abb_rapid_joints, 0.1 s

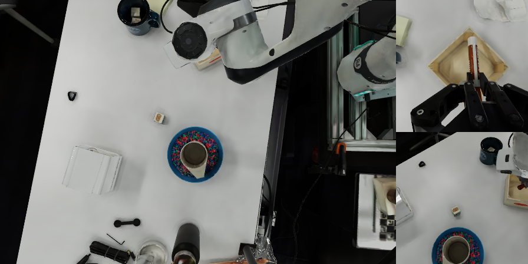R joints 7 15 -7 -130 -30 135 -52, 498 -71 123, -10 -38 -92, -97 24 1, 17. Camera 511 274 981, 0 -7 -100, -100 -3 0
MoveAbsJ [6.8,14.6,-6.9,-130.4,-30.3,135.2,-51.8], vmax, fine, tool0;
g_MoveTo 16.9;

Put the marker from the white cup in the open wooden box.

MoveAbsJ [6.5,14.9,-7.0,-130.0,-31.1,135.1,-51.7], vmax, fine, tool0;
g_MoveTo 0.0;
